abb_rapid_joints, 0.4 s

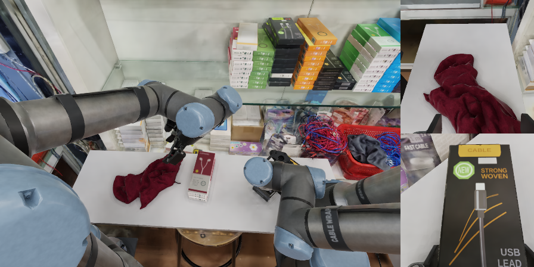R joints -19 -70 -158 -57 62 121, 294 -251 23, 36 -38 -85, -72 -69 0, 88. L joints -120 -91 -116 -87 124 -128, 317 141 177, -1 65 -76, 100 1 -1, 88. Camera -119 -6 773, 66 4 -75, 4 -100 -2
T_ROB_R: MoveAbsJ [-19.5,-70.3,-158.1,-57.0,62.2,120.6], vmax, fine, tool0;
T_ROB_R: g_MoveTo 87.6;
T_ROB_L: MoveAbsJ [-120.1,-90.9,-115.8,-87.1,123.5,-127.9], vmax, fine, tool0;
T_ROB_L: g_MoveTo 87.5;

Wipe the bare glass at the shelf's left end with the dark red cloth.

T_ROB_L: MoveAbsJ [-113.7,-94.7,-108.0,-99.3,118.4,-143.1], vmax, fine, tool0;
T_ROB_L: g_MoveTo 87.2;
